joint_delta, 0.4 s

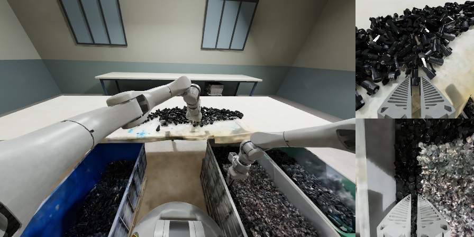R joints 48 -62 -141 -97 128 -38 -27, 388 -348 -253, 0 0 -100, 7 -100 0, 14. L joints -31 2 71 -52 -114 60 50, 680 -115 20, 46 -21 -87, -41 -91 0, 24. Base. Camera 38 23 463, 85 0 -52, 2 -100 3

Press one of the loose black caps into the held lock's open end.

R524494500495519478480486 L518534466452465477534476 B500500500
